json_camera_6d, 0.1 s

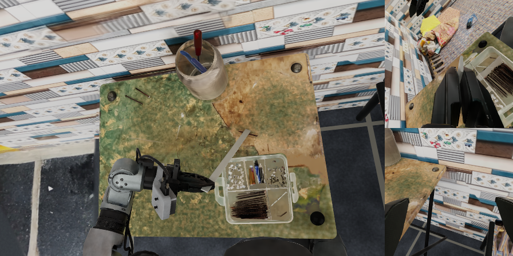R 430 47 594, -33 -74 58, 89 -45 -7, 82. L 34 116 652, 99 14 6, -15 87 47, 2. Camera 870, -25 -24 -94
{"right": {"position": [0.430, 0.047, 0.594], "rotation": [-0.310, -0.496, -0.811, 0.892, -0.446, -0.068], "gripper": 0.082}, "left": {"position": [0.034, 0.116, 0.652], "rotation": [-0.018, 0.475, -0.880, -0.154, 0.868, 0.472], "gripper": 0.002}}

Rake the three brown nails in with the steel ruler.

{"right": {"position": [0.430, 0.047, 0.594], "rotation": [-0.310, -0.496, -0.811, 0.892, -0.447, -0.068], "gripper": 0.082}, "left": {"position": [0.032, 0.121, 0.649], "rotation": [-0.022, 0.456, -0.890, -0.164, 0.876, 0.453], "gripper": 0.000}}
